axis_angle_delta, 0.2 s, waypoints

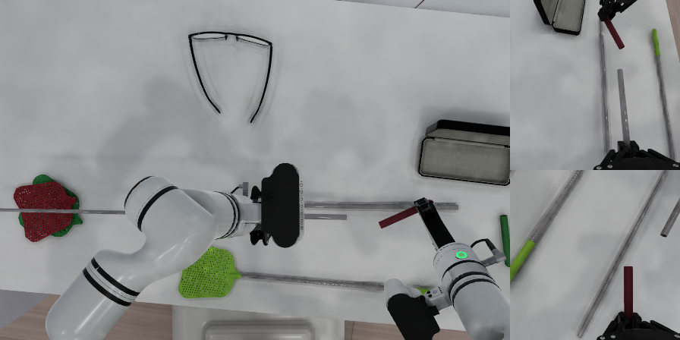R 353 -261 88, 37 0 -93, 82 47 33, 11. L 339 -16 89, -15 -35 -93, -99 1 15, 9. Camera 454 -5 860, -5 2 -100, 1 -100 -2

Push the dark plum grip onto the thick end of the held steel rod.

right position: -1.5 1.5 0.5; rotation: 0.38 -0.09 -0.92 24.9; gripper: 0.0
left position: -0.1 0.0 -0.1; rotation: 0.66 0.09 0.74 0.8; gripper: 0.0
